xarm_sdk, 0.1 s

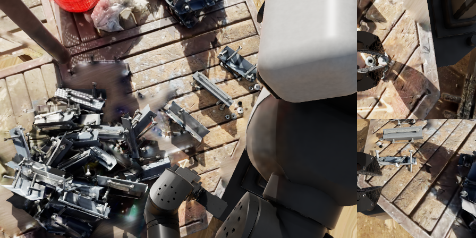R 157 -361 118, 4 50 -87, -18 -85 -50, 18. L 127 220 19, -13 2 -99, 16 99 0, 20. Camera 171 210 1165, 7 -15 -99, -90 -45 0
right.set_servo_cartesian([157.0, -360.9, 118.1, -150.1, 3.3, -10.1])
right.set_gripper_position(164)
left.set_servo_cartesian([126.9, 219.6, 19.0, 179.9, -7.7, 170.7])
left.set_gripper_position(182)

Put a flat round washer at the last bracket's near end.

right.set_servo_cartesian([157.0, -360.8, 118.1, -150.1, 3.3, -10.1])
right.set_gripper_position(165)
left.set_servo_cartesian([126.9, 219.4, 18.9, 179.9, -7.6, 170.8])
left.set_gripper_position(0)
